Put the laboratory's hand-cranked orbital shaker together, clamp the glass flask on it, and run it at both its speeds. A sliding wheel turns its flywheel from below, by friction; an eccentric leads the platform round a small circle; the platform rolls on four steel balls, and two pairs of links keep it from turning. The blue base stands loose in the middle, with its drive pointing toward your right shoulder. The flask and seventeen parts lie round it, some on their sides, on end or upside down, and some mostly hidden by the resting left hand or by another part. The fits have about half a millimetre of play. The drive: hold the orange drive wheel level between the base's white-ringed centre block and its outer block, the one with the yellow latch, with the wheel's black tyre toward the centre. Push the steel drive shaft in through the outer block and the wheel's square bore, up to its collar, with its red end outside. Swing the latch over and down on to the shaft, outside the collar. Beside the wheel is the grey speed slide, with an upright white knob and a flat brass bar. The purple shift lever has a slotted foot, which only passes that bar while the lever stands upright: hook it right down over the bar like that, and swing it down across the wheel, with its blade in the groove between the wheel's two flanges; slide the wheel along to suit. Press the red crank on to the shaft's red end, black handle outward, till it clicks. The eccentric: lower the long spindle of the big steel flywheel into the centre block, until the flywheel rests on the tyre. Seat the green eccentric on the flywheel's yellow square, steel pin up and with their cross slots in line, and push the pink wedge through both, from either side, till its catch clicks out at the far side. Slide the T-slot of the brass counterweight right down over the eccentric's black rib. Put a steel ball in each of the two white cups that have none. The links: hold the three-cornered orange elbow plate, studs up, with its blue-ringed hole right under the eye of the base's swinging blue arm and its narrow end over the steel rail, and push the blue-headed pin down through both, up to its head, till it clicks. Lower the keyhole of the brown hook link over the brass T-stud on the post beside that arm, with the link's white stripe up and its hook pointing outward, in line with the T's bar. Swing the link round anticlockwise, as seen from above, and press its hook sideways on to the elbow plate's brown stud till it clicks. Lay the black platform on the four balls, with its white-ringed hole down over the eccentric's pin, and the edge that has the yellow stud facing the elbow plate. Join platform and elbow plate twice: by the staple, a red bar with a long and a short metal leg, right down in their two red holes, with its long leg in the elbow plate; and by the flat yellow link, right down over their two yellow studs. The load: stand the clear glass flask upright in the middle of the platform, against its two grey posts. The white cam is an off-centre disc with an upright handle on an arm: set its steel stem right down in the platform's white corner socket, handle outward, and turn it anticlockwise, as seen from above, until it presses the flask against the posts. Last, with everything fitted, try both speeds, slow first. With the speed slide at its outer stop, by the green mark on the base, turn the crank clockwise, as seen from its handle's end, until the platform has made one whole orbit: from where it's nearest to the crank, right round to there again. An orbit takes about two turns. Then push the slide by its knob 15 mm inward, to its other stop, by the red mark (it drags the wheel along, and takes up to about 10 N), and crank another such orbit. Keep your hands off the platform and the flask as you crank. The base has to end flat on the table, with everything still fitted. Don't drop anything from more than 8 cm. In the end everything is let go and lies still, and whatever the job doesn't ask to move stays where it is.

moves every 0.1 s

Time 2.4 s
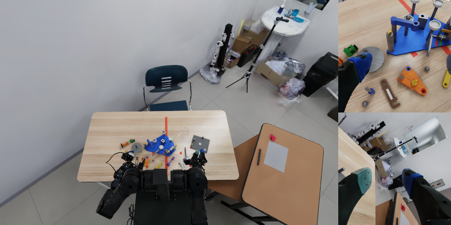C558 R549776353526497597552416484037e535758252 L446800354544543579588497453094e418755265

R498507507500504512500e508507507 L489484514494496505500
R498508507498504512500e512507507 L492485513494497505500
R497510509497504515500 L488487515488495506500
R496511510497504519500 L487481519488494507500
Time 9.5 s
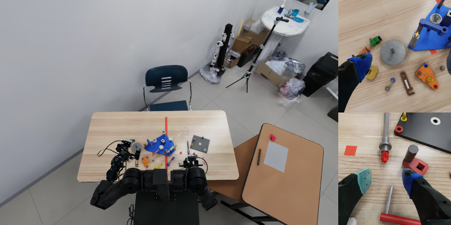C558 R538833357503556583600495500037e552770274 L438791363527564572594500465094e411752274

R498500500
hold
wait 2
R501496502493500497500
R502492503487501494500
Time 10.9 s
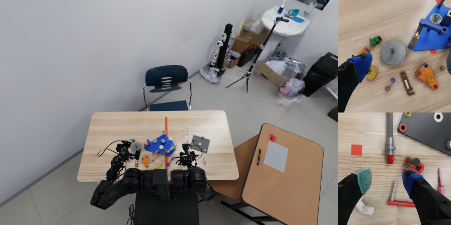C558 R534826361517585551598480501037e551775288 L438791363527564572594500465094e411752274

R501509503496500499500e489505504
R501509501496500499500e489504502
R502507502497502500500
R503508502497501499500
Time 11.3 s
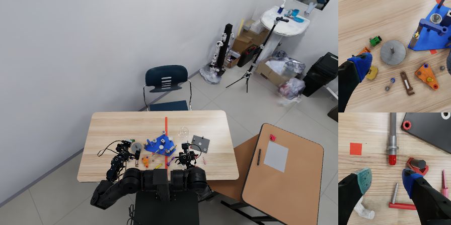C558 R534829361517587547598479502037e548776289 L438791363527564572594500465094e411752274

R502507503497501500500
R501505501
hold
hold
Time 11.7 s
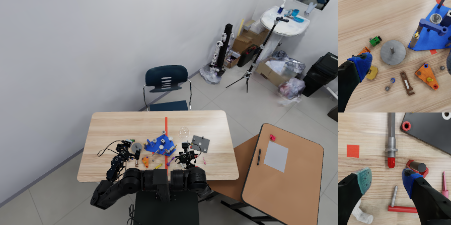C558 R534830362518587545598478502037e547777291 L438791363527564572594500465094e411752274

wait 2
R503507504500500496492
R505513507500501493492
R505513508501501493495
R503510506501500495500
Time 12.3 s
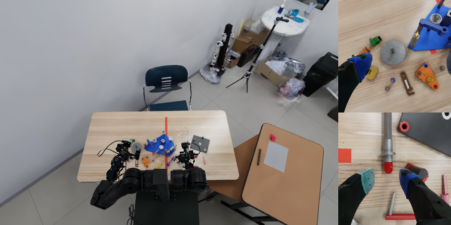C558 R536835364524586544596472501030e545777293 L438791363527564572594500465094e411752274

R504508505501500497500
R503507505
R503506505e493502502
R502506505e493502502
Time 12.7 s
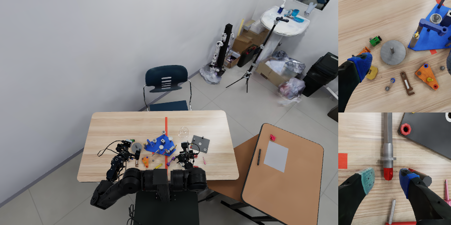C558 R536838366526586545596471501030e543778295 L438791363527564572594500465094e411752274

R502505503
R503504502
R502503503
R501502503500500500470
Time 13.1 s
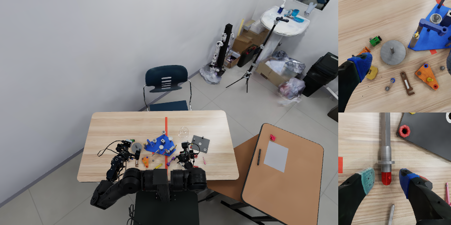C558 R537839366526585545595470501023e542778295 L438791363527564572594500465094e411752274

R500501501500500500470
R500500501500500500484
R500500500500500500488
R500500500500500500488
R500500500500500500488
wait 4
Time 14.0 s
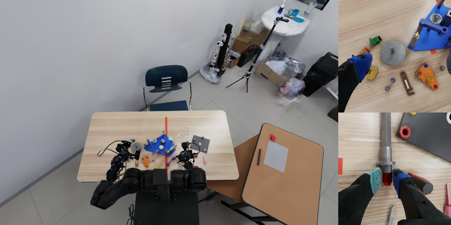C558 R537839367526585545595470501013e543778295 L438791363527564572594500465094e411753275

R501488496499500499490 L510500498498503493460
R503477491498500499490 L519500497495506486460
R499466493503497498490 L526498497494507483460
R496463495506496497490 L528496498494506484473
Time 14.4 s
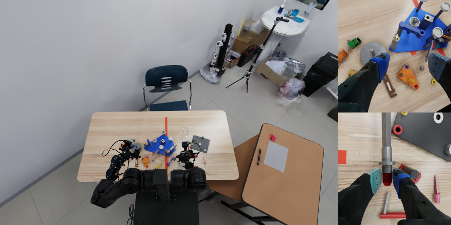C558 R537830364526585545595469503013e545777293 L447790362544562565589480459045e410753276

R495474497505497499490 L521496499496504490486
R496480500509495498490 L523495498497504490495
R497481500513492496490e503497480 L531495496496505487500
R496485500510493497490e500497483 L527496497497505489500
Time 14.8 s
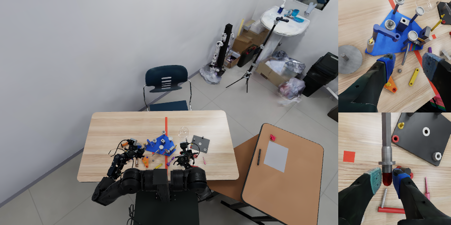C558 R535823363525579556594466507013e547776287 L457789361557558558582464455035e411755279

R495487498509494497490 L528495498497504489500
R496484499512493496490 L533494498496505487500
R496486497510493497490 L530496497496505488500
R497488494509493496490 L530495499497504488500e515520507
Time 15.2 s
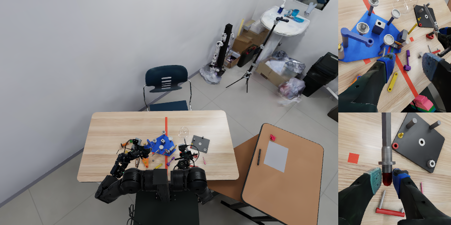C558 R533818363522570568592461510013e549774281 L468787359569551551572450452035e413760283

R496484496512493496490 L535496498496504487500e519523507
R495487495510493496490e501494482 L535494498496504486500
R496488495510493496490e499494482 L534494499496504486500
R495487494511492496490 L535496500496505486500
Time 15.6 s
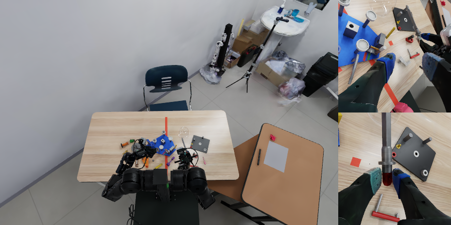C558 R531813361518558579588455514013e550772276 L481786358580541544560435452035e419767285

R496488495510494497490 L533497499496505488500
R497487495510493496490 L533496501496505487500e527520509
R494486495512492495490 L537496502496505485500e532521509
R496488495510493496490e497493484 L532496502496503487500
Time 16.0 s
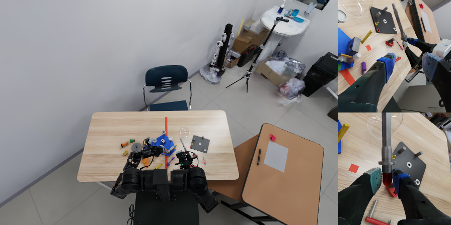C558 R529808360512545588584448515013e552769271 L493786358589529536544424453035e428774289

R496491494509493497490e494494484 L531498503497503489500
R498492494509494496490 L530500505497503491500
R497492495508495496490 L529501506497503492500
R498494497506496497490 L520498505499502494500e524509506
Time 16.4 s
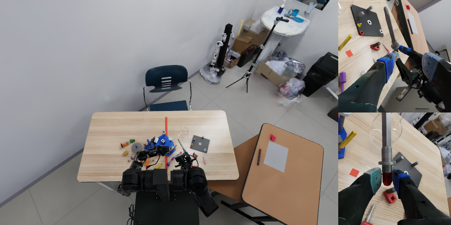C558 R528805358507535593581444515013e551767267 L504787359593521530534417455035e435777293

R497491496509494496490e495495489 L509498503500501497500e520506500
R496488494513491495490e494493487 L503498502
R498494494508495497490
R499495495504497497490
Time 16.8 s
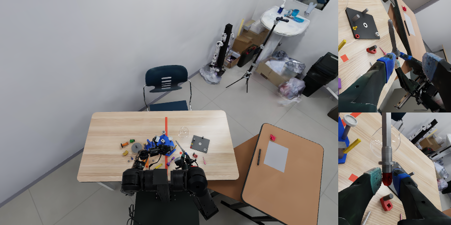C558 R526803356499525597577439516013e550765264 L505786360593519530531417454035e439779293

R497491496504498498490
R497490496505497499490e491496490 Le511503495
R497490497505497499490e489496490 Le512503495
R498491497504499499490
